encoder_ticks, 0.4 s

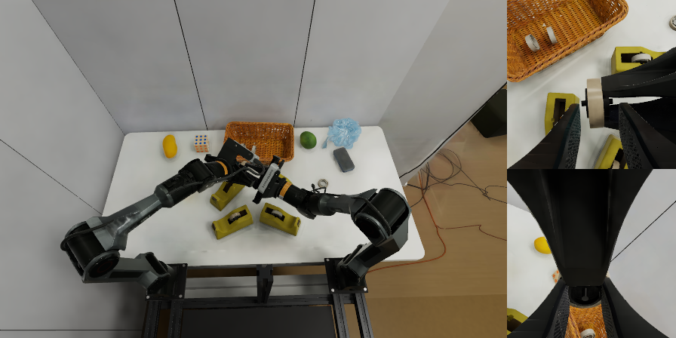R joints 43 92 -29 -15 -59 -35, 286 13 246, 60 80 -3, 60 -43 67, 23. L joints -48 80 -62 13 37 -21, 280 37 268, 53 -39 -75, -60 -80 0, 29. Camera -154 -1 974, 52 0 -86, -4 -100 -2
2533,3092,1723,1879,1382,1647,23,1507,2953,1345,2198,2470,1811,29

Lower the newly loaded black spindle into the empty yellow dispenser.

2533,3092,1723,1879,1382,1647,0,1509,2957,1344,2201,2471,1804,24
